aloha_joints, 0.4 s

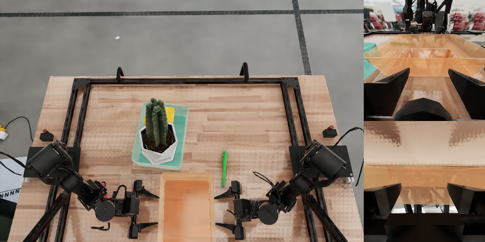R joints 44 122 27 70 41 16, -180 -109 37, 1 95 -32, -100 0 -1, 79. L joints -36 122 28 71 -39 -15, -179 99 41, -1 -95 -32, -100 1 -1, 79. Camera -317 -10 1010, 45 2 -90, 1 -100 -2
[-0.620, 2.121, 0.492, 1.230, -0.682, -0.256, 0.99, 0.773, 2.126, 0.478, 1.215, 0.721, 0.288, 0.98]

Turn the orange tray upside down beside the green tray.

[-0.618, 2.057, 0.501, 1.188, -0.695, -0.255, 1.00, 0.767, 2.060, 0.483, 1.179, 0.726, 0.280, 1.00]
